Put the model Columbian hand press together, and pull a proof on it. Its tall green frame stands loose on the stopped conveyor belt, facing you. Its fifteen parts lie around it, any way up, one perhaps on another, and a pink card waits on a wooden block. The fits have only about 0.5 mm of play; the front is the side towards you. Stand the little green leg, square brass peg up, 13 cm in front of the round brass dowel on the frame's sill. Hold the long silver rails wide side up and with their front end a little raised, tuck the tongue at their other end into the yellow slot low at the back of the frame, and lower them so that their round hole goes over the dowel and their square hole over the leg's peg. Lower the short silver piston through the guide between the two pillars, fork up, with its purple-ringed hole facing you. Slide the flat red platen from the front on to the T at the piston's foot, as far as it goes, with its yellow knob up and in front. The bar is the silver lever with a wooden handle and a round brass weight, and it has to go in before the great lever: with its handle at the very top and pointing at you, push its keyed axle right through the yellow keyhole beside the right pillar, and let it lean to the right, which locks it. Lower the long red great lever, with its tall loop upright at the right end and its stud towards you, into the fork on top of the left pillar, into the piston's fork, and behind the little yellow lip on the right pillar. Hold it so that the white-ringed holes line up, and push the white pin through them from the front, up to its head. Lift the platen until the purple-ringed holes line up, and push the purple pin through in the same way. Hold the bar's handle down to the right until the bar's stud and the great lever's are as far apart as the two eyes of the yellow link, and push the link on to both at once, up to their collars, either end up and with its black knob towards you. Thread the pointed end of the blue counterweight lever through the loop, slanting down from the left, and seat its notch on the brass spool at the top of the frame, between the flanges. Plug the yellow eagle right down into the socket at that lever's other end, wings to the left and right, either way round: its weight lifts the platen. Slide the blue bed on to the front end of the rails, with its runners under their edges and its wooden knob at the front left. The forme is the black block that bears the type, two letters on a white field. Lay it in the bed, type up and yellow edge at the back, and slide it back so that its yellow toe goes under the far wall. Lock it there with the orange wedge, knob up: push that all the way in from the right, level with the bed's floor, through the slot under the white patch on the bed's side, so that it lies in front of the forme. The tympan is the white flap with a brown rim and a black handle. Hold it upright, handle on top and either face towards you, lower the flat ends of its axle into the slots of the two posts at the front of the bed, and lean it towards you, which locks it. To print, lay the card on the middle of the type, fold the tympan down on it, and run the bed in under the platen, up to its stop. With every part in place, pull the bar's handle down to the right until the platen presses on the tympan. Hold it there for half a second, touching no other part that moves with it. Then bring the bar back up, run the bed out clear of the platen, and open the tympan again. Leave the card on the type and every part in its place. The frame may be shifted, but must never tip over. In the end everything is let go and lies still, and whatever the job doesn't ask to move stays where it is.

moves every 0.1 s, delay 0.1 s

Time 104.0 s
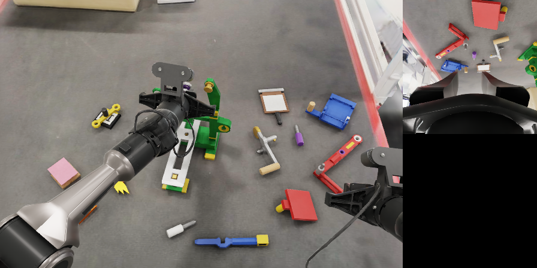C556 R573645313500580560400498504032 L491649377518548586402499521022

L500514499498499500490
L500516499
L501516499
L500516498
L500514498
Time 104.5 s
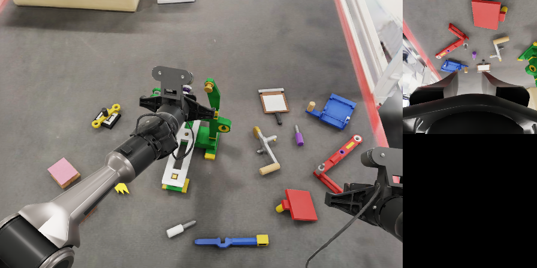C556 R573645313500580560400498504032 L491652377518548586402500520022

L500512498
L499514498
L499515498497499501490
L499515498497499501490
L499517498497499501490
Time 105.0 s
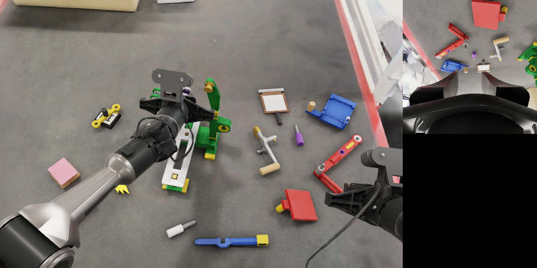C556 R573645313500580560400498504032 L491653377518547586402500520022

L498520498497499502490
L498520498497499502490
L500500500500500500490
hold
L500502500
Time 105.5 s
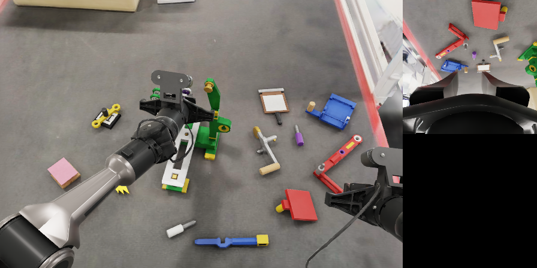C556 R573645313500580560400498504032 L491653377518546587402501520022

L500502500
L501505500
L502508500499501500490
L503509500
L503512500
L503515499
L503514499
L502517500498500501490
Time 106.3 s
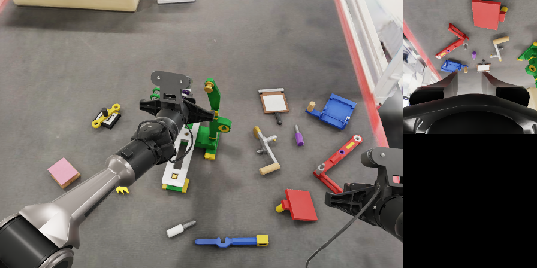C556 R573645313500580560400498504032 L491653377518545587402501520022

L502520500497500502490
L502520499497500501490
L501522499497500502490
L501524499496500502490
L501524499496499502490
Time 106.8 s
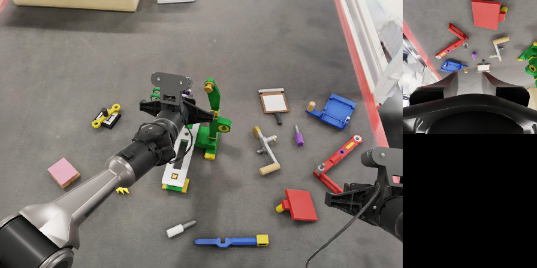C556 R573645313500580560400498504033 L491654377519545588402501520022

L500526500496499502490
L500529500496499502490
L501525499496499502490
L500516498
L500514498
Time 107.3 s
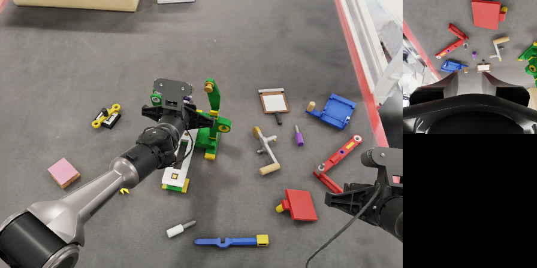C556 R573645313500580560400498504033 L491660377518547586402500521022

L499513499
L498511500499498500490
L498509500
L498508499
L498505499
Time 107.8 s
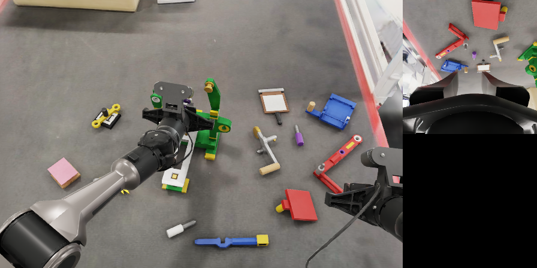C556 R573645313500580560400498504033 L491662377518547586402501520022

L498504499
L498503499
L498503499
L499503499
L499502499
L499502500
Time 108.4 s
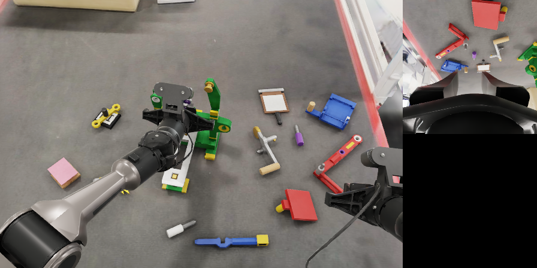C556 R573645313500580560400498504033 L491663377518547586402501520022

L499502500
L499502500
L499502500
L499502500
hold
hold
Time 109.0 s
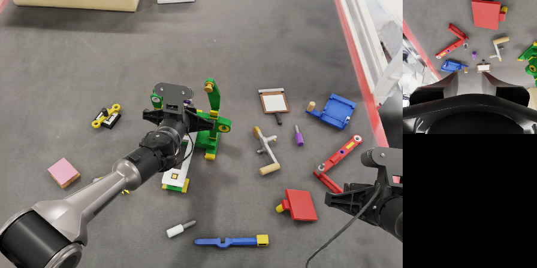C556 R573645313500580560400498504033 L491663377517547586402501519022

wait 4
R497501500499496497500 L499504499499500500514
R494501501497492494500 L499507498498500500511
R494507503494487490507 L499508498498499500523
R494512505492484487507 L496503501499499500515
R495516505490482486507 L493500503500499500507
R496517505490481485500 L492500504
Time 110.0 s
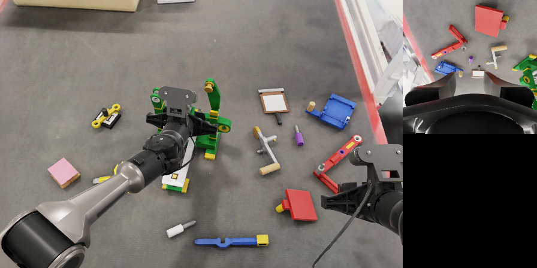C556 R572648315501584554401508488041 L493665375518549585402501521046

R496517504490481485506 L490492495
R496517503490480486505 L488484486501498500500
R496517501490480487506 L483481478
R496517500489479487500 L479478475500497500500
R496516499490481489506 L471476479500497502500
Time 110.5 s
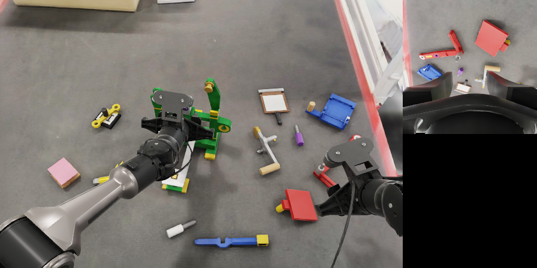C556 R570655317503590543409520463049 L490664370517550585402501519046

R497514498491483490505 L462476484499496504500
R497512497492485491500 L457480488499496505500
R497512496492485491500 L454483487498496506500
R497512496491485491500 L454486484497497506500
R498512495491486492500 L460488483497499506500
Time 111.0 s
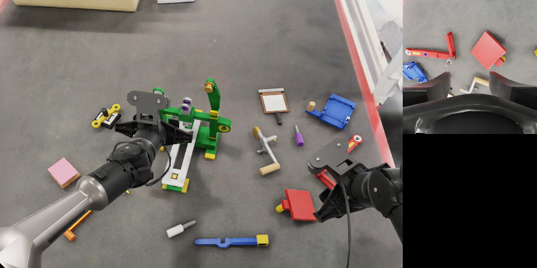C556 R569660319505594534423525442055 L476656362511554584401497515046

R498512494491485493508 L462490480496500505500
R498512493491485493508 L463492478496500505500
R498511493491485493500 L465494478496500505500
R497511492490485493505 L467497476496501505500
R497511492490485493500 L469499474495502505500
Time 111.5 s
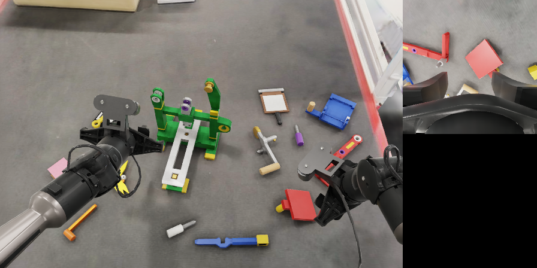C556 R568665320507596526438524426063 L461652352505560580401491513046

R498511491490485493500 L471500475495503504500
R498511490490485493500 L471501476495502503500
R499511489490484493500 L469502477496501501500
R499511488490485494500 L470503479496500501500
R499510488489485494508 L469501482496498499500
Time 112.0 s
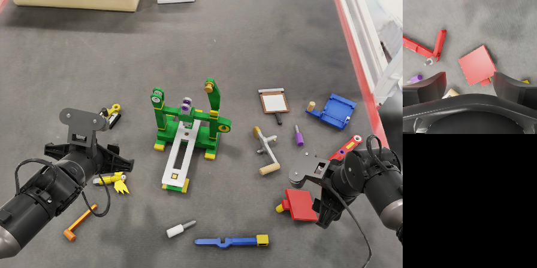C556 R567671321509598518455520413067 L447650339503566575402487515046

R499510488489485494508 L468499484497496498500
R499510487489484494500 L466498485497494497500
R500506486491489496500 L477500493498496498500
R500508487490486495500 L480499493499496497500
R499512488488483494500 L479498491499496497500
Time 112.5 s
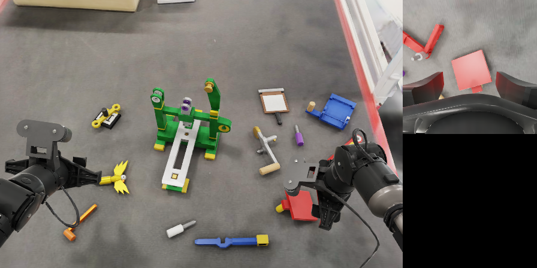C556 R567675321511599511473514405074 L434648330499571571401490508046

R497516491487479494508 L475497487499494496500
R497518493487478494508 L473497487499494496500
R499511490490484496500 L482500495500496497500
R501507489491488497505 L487501495499497497500
R501504488493491497505 L489502495499498496500
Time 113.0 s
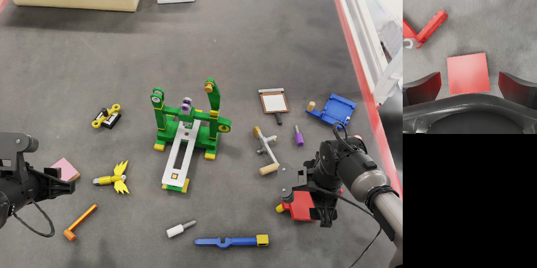C556 R565683323513599504497505400083 L425645321496573569400494501046

R501504489493492498500 L488502494499498496500
R501503488494494498500 L490503496499498497500
R502501488494495498500 L492504499500498497500
R501500488495495498500 L493504502500498497500
R501499488495495498500 L494504505500498497500
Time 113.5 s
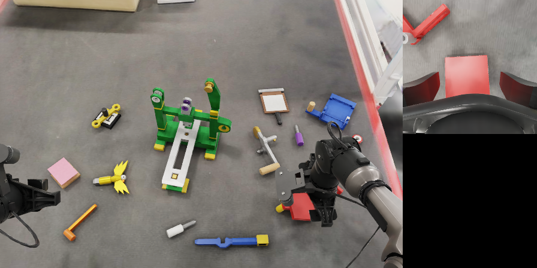C556 R565686324514599501505501400085 L420644314497574567400497499046

R501498488495496498500 L494503506
R502498488495496498500 L494503506
R502497488495496498500 L494504506500498498500
R502497487495497498500 L496504508
R502495487496498498500 L497505510
